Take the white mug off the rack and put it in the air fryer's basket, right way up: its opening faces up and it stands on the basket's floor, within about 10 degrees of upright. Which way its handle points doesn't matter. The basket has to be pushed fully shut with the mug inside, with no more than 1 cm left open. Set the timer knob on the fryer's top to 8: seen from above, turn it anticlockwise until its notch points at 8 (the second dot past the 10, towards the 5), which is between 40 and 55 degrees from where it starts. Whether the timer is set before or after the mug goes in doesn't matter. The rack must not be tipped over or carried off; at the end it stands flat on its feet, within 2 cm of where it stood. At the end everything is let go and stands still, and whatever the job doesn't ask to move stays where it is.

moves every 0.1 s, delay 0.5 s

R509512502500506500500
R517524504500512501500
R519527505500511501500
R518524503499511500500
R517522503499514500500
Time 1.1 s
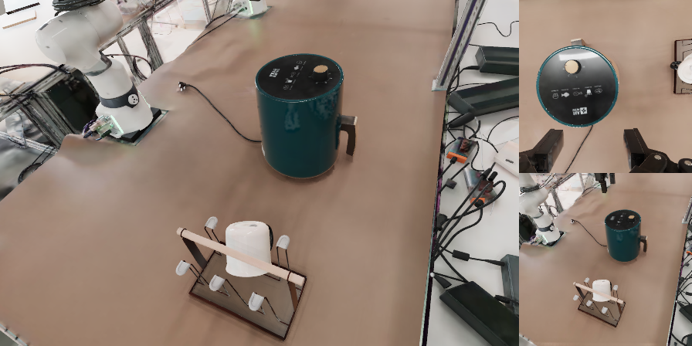C549 R499548399502600501454502411064e391496448

R516523504499511500500
R518525503500511501494
R517524503500514500494
R516522504500511500495
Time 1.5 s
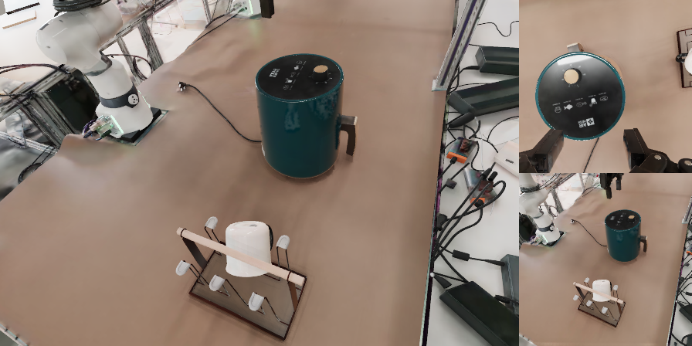C549 R506557401502600502441502419064e395498447

R519524504499511500500
R516522503499512501500
R516522503499510501500
R510511501500506500500
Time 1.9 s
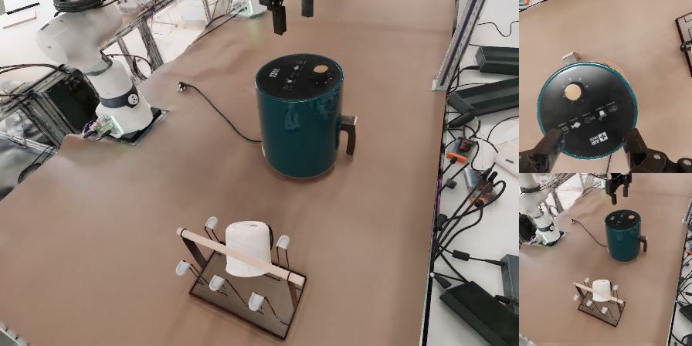C549 R512566402501600501427502432060e400500446

R507507499500505500500
R507507500500506500500
R509512503500505500500
R508510502499504500500
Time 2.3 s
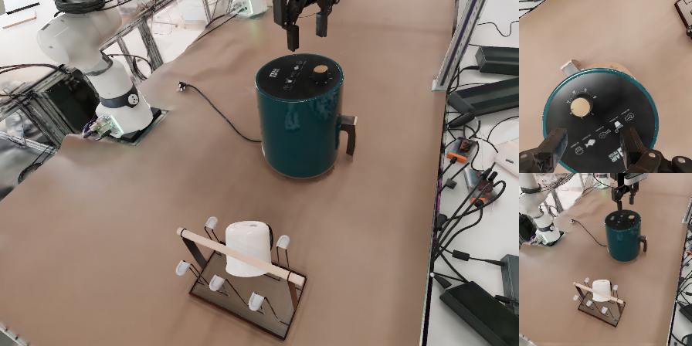C549 R519577404500600501416501445057e405503445

R505505500499504500500
R504505500500503500500
R505506500500503500500
R505506500500503500500
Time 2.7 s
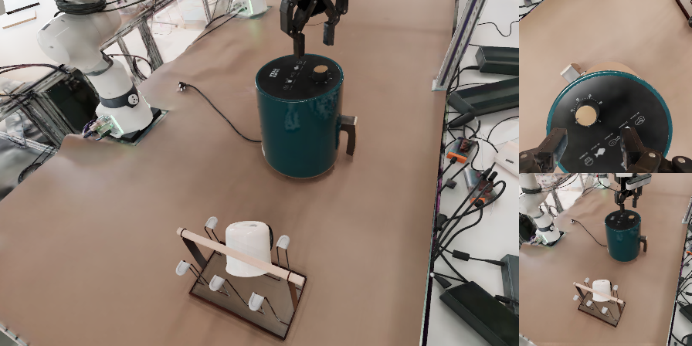C549 R523581405500600501412501453057e408505444

R506505501500503500500
R504502500
hold
hold
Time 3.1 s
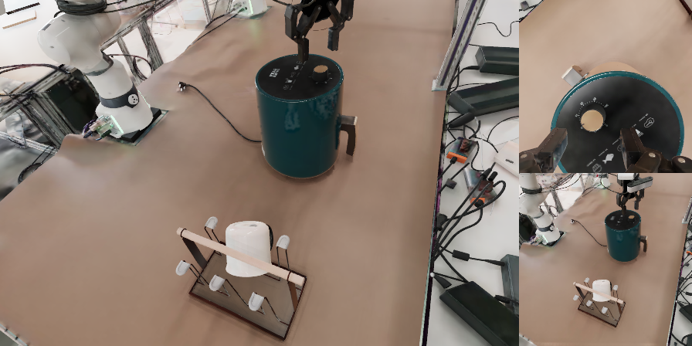C549 R525584405500600500410500457057e411506444

hold
hold
hold
R500509500
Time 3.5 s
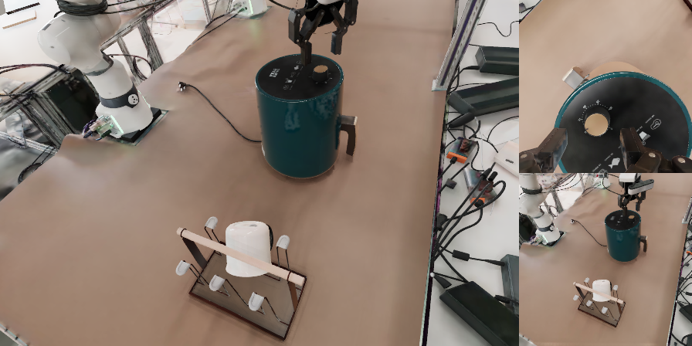C549 R526586405500600500408500460057e412507444

R500516500
R501517499
R501512499
R500508500
R500509500
R500506500
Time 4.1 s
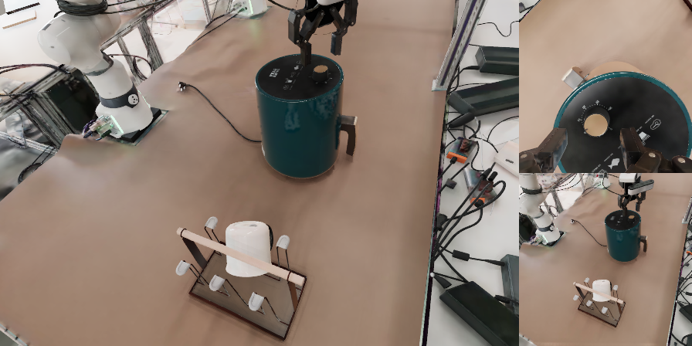C549 R526588405500600501408500460057e412508444

R500505500
R500506500
R500509500
R501507500
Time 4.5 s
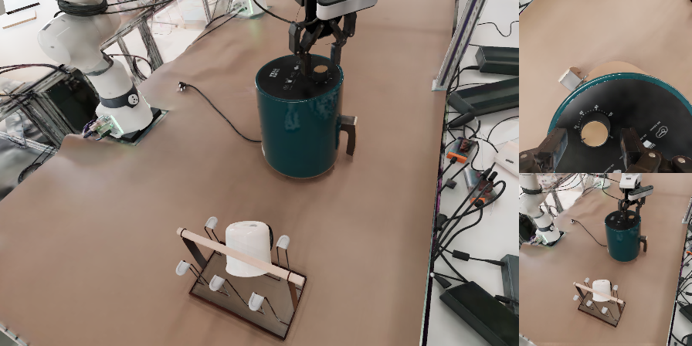C549 R526593405500600501408500460057e413508444

R501504499500500500460
R501501499500500500460
R501500500500500500460
R500500500500500500460
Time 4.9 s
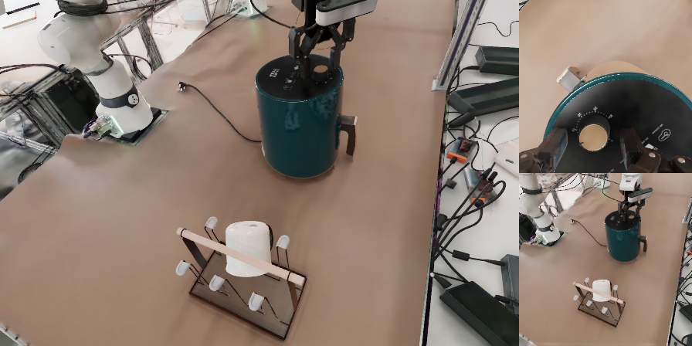C549 R526595405500600501408500460057e413508444

R500501500500500500460
R501501501500500500463
R501501501500500500463
R501501501500500500463
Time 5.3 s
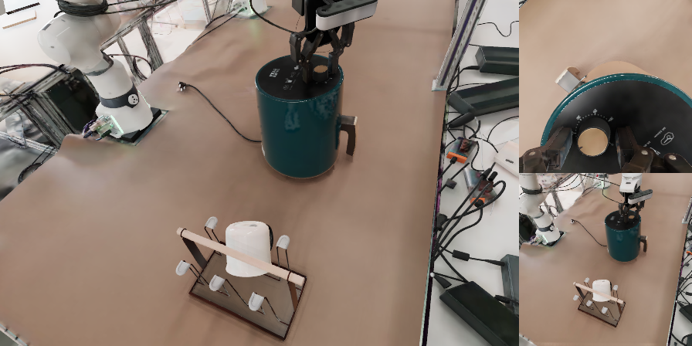C549 R526597405500600501408500460044e413508444

hold
hold
hold
hold
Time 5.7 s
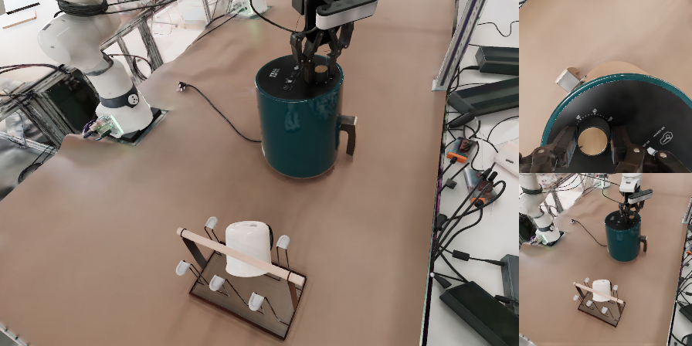C549 R526596405500600501408500460037e413508443

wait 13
R501501500500489500490
R501501500500477500490
R501501500500474500490
R501501501500474500490
R501501501500474500490
R500501501500474500490
R500501501500474500490
R500501501500474500490
R500501501500486500490
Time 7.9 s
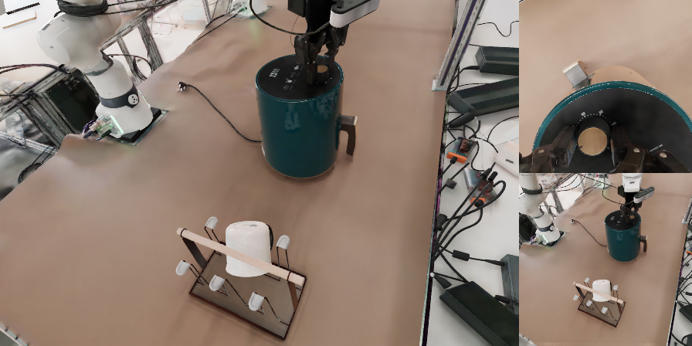C549 R526596405500600500422500437037e413508443

hold
hold
hold
hold
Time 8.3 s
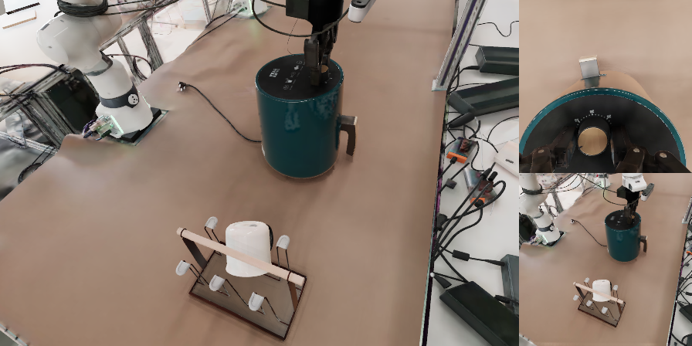C549 R526596405500600500457500410037e413508442

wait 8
R500501501500500500517
R500501501500500500517
R500501501500500500517
R499500500500500500512
R499499498500500500505
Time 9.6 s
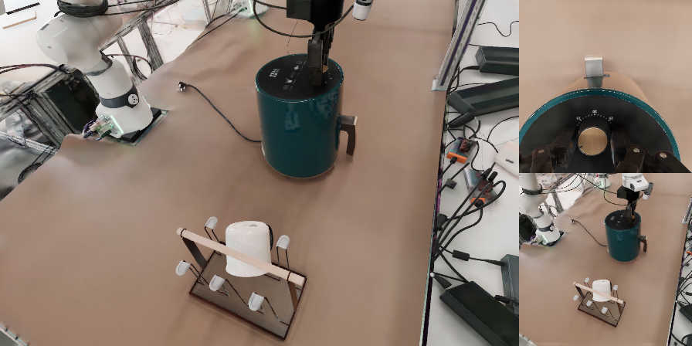C549 R526596405500600500464500407037e413508442

R499498498
R499498499
hold
hold
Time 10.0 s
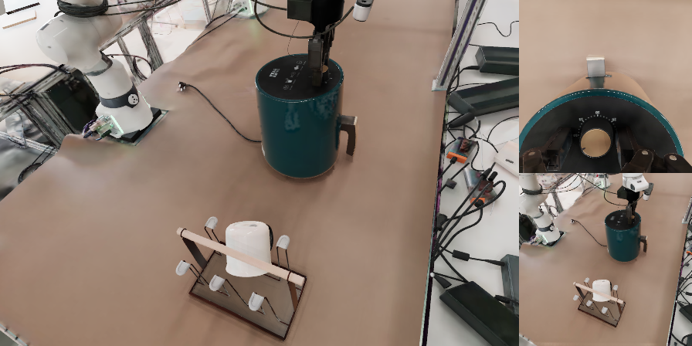C549 R526597406500600500464500407051e413509442

hold
hold
hold
R505486499
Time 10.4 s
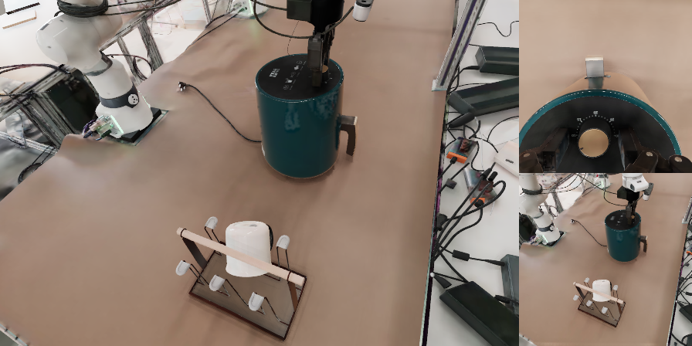C549 R526597405500600500464500407054e413508442

R509471498
R522477494500500499500
R531495491
R537509489499499498500
R535507489
R532504491
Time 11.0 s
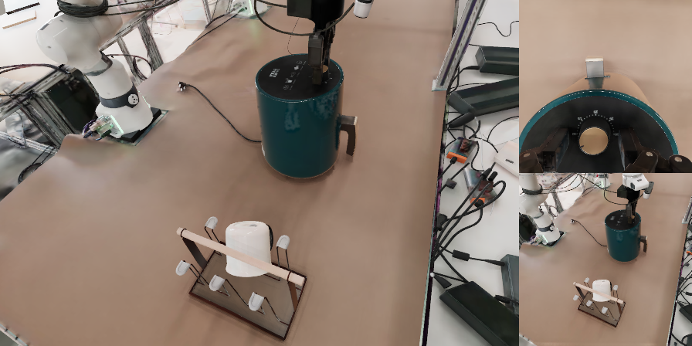C549 R527595405500600500464500407054e413508442

R525507493
R520519493
R515525495500500501500
R510519497
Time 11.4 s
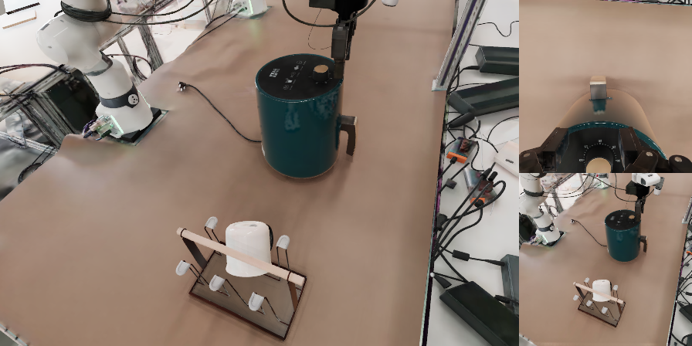C549 R539591402503600500465501407054e423519438

R505523499500500502500
R499525501500500503500
R499532501500500503500
R502522499
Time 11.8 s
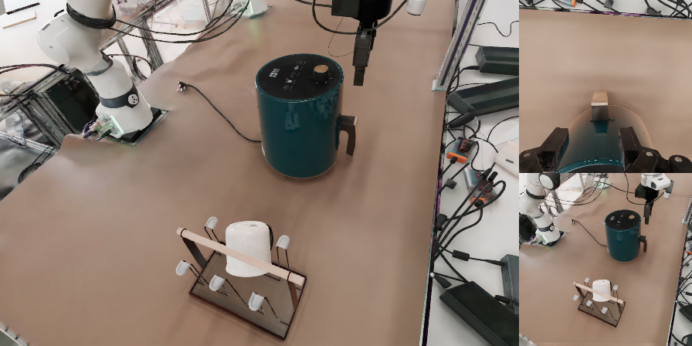C549 R549596399502600500465501407054e433533436

R501514500500500501500
R499512501
R500517501
R501515500500500501500
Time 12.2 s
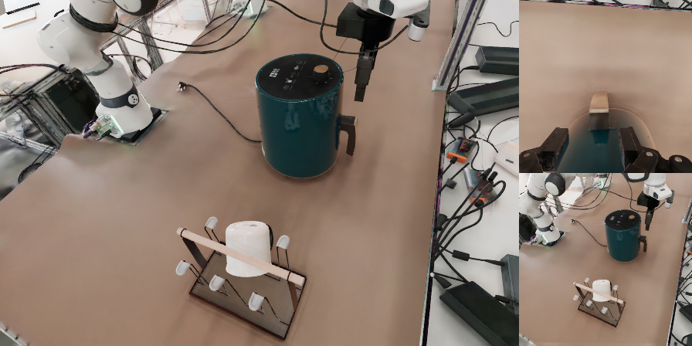C549 R550607399499600501465501406054e436540435

R500509500e503508500
R501507500
R501508501
R501508501
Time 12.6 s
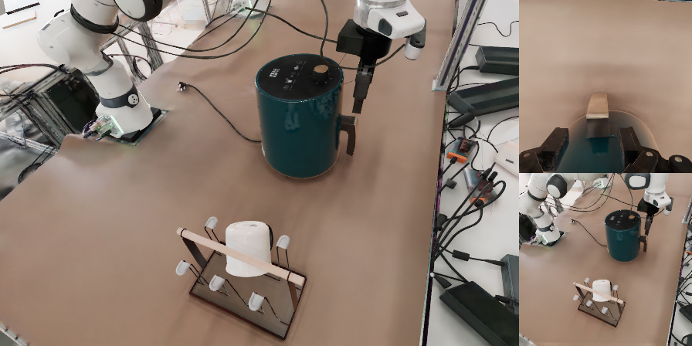C549 R550615399497600502465501406054e437543434

R500508500500500501500e503507501
R500506500e503509500
R501504500
R502501501
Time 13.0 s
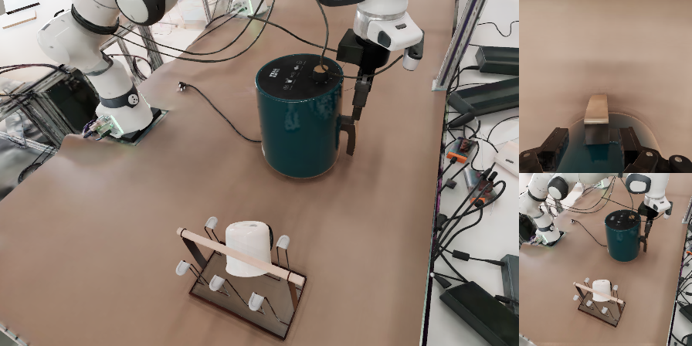C549 R549619399496600502465501407054e438545434

hold
hold
hold
hold
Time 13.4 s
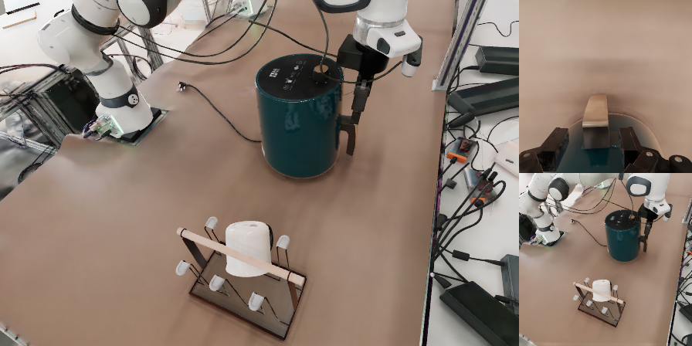C549 R549622399495600503465501406054e438546434

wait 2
R498507501500500501500
R497514501501500502500
R498511501
R499508500500500502500
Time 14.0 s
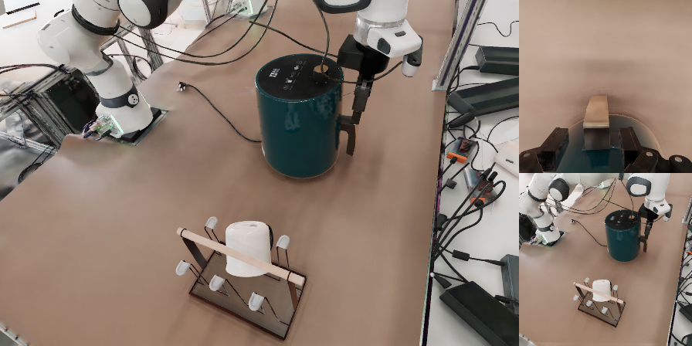C549 R550622399495600503465501406054e439547434

R498506501
R498510501500500502500
R500507500
R499503499
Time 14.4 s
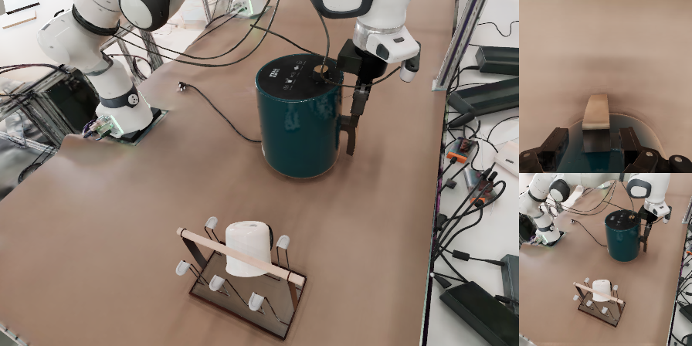C549 R549625399493600503465501407054e439548434

R499504500500500501500
R498507501
R499508500501500501500
R499505500
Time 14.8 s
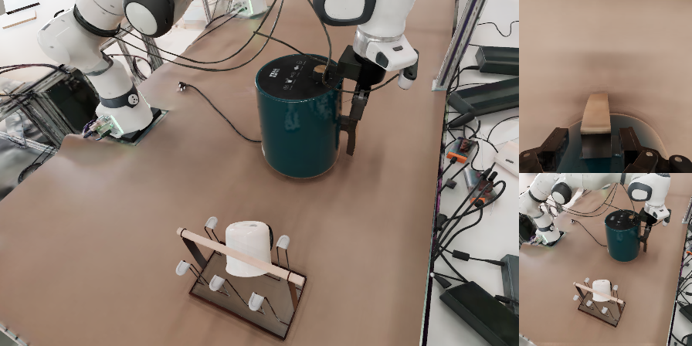C549 R548629399491600504464500407054e440551434

R499502500500500500460
R500500501500499500460
R500499500500499500460e500501500
R500500500500500500460
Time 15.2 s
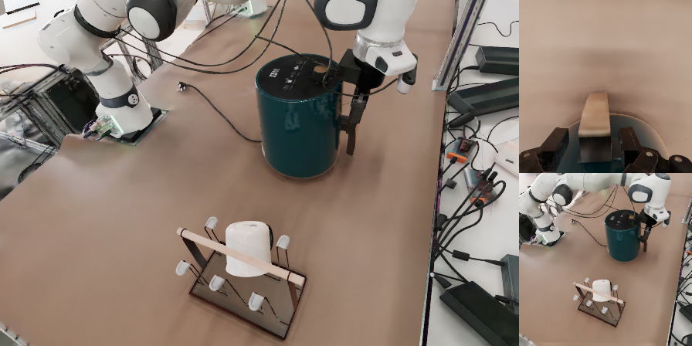C549 R547631400490599504464500407054e441553434

R500501501501500500463
R500501501501500500463
R500501501501500500463
hold
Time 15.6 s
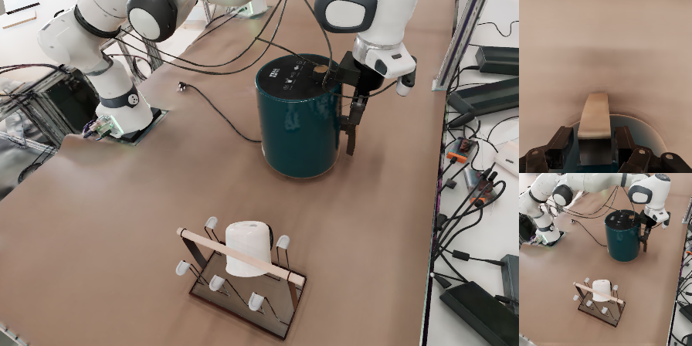C549 R547632400489599504465500406041e441554434

hold
hold
hold
hold
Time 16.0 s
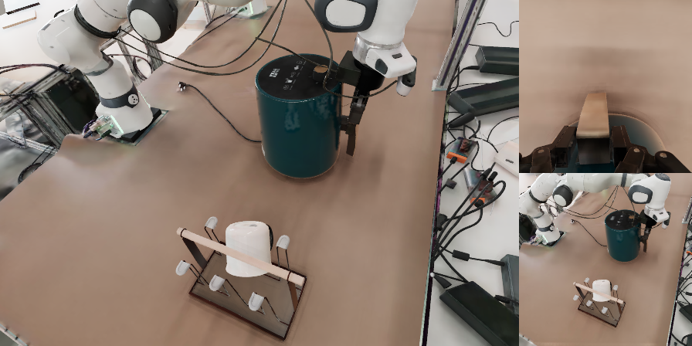C549 R547631399489599504465500406037e441554434

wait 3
R507501498499500497490
R515501496498500495490
R526501491496500491490e501503500
R531501489495500489490
R535501486494500487490
R533501486494500487490
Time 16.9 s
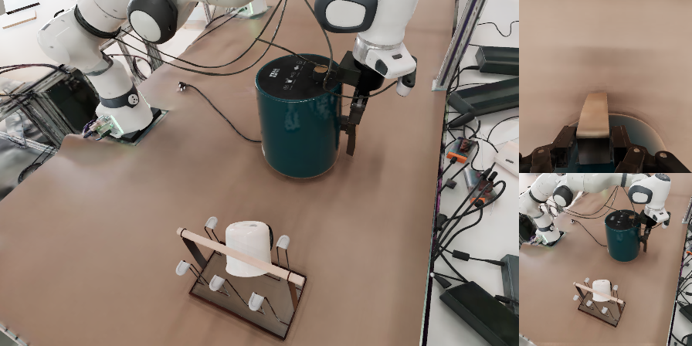C549 R547631399490599504465500406037e441555434

R533501485494500487490
R533501484494500486490
R532501484493500486490
R529500484493500487490
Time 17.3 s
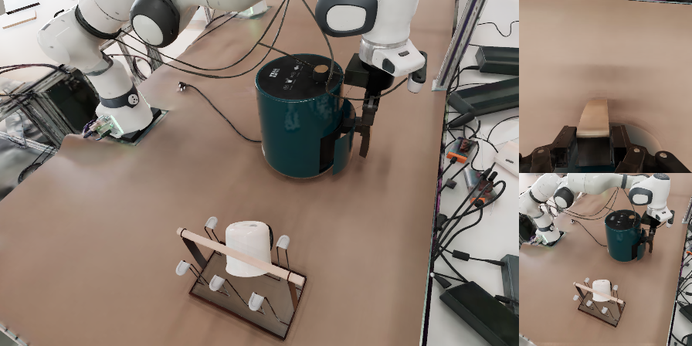C549 R558632396503600500465501406037e441557434

R517500488495500493490
R513500489496500494490
R514500488495500493490
R515500489495500493490
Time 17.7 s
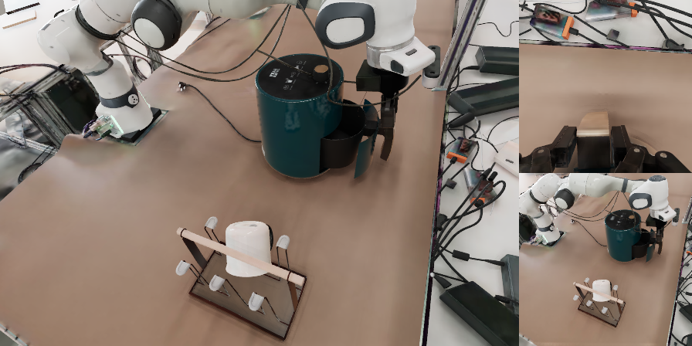C549 R572631391523597493465502406037e442559433

R511500490496500495490
R507499492496500497490
R506499492496500497490
R505500492497500497490
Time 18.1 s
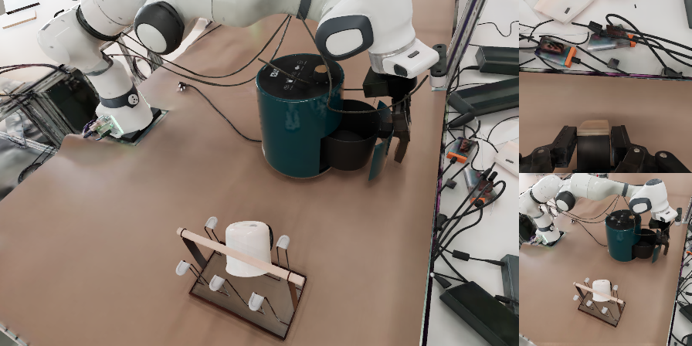C549 R581632388535593489465502406037e442561433

R506500492497500497490
R507499492496500496490
R506499493496500497490
R503499495497500498490
